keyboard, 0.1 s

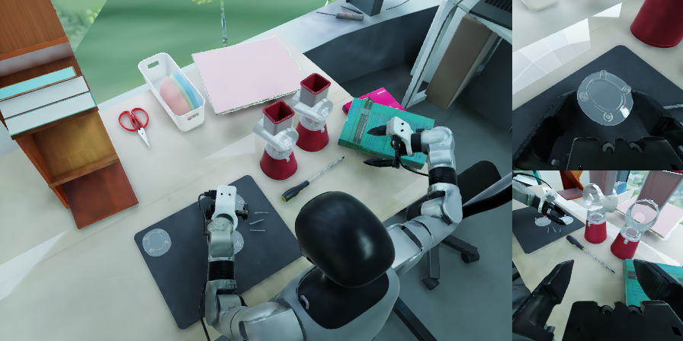R 291 865 614, -86 46 24, 22 -9 97, 84. L -72 1004 523, 9 61 79, 99 0 -11, 77. Camera 1017, 0 85 53, 100 0 0

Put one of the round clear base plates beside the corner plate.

L> a1 r13 s2 x41
